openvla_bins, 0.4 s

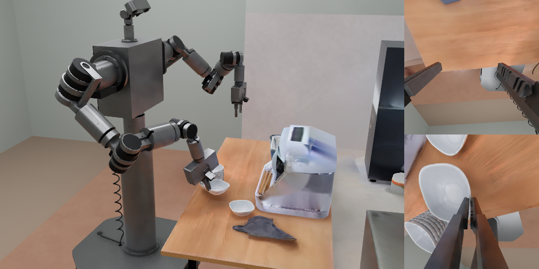R 25 220 1799, 24 80 55, -68 54 -49, 3. L 191 -116 2280, 0 94 33, -35 31 -89, 78. Camera 922, 0 -94 -34

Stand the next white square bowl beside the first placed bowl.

123 160 124 126 130 128 0 128 128 128 128 128 128 254
